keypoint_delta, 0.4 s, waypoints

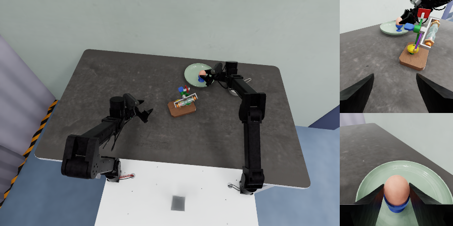R 214 848 791, -74 40 53, 58 0 81, 42. L -110 796 521, 65 43 63, 70 0 -72, 69. Camera 911, 1 86 52, 100 -1 0

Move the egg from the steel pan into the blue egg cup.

R500500500489503484511503515 L500500500504500497497500503
